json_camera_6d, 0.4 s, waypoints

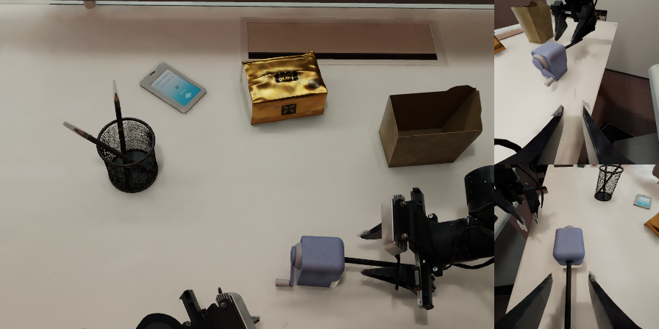R 179 130 845, -83 22 51, 8 -86 50, 51. L 12 238 811, 81 -11 58, 42 79 -44, 30. Camera 866, 3 -50 -87
{"right": {"position": [0.179, 0.130, 0.845], "rotation": [-0.552, -0.458, -0.697, 0.080, -0.861, 0.502], "gripper": 0.051}, "left": {"position": [0.012, 0.238, 0.811], "rotation": [0.413, -0.602, -0.684, 0.422, 0.792, -0.441], "gripper": 0.030}}

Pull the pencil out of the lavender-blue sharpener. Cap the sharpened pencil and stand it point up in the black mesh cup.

{"right": {"position": [0.184, 0.132, 0.844], "rotation": [-0.546, -0.469, -0.694, 0.081, -0.855, 0.513], "gripper": 0.050}, "left": {"position": [0.012, 0.239, 0.808], "rotation": [0.391, -0.610, -0.690, 0.454, 0.779, -0.432], "gripper": 0.030}}
